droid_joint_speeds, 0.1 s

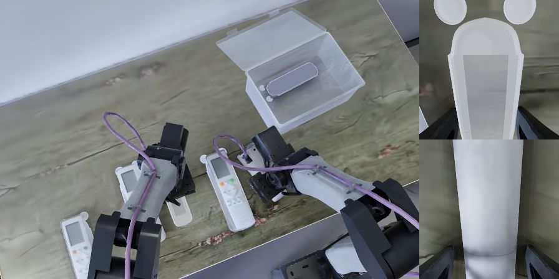R joints 10 88 34 -28 -1 -6, 237 -186 14, 15 5 -99, 27 -96 0, 60. L joints -32 117 74 -49 0 -31, 296 44 18, -4 1 -100, -1 -100 -1, 46. Camera 72 38 1047, 29 -12 -95, -37 -93 0

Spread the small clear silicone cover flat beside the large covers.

[0.00, 0.00, 0.00, 0.00, 0.00, 0.00, 0.33, 0.01, -0.02, -0.02, 0.02, 0.00, 0.03, 0.53]
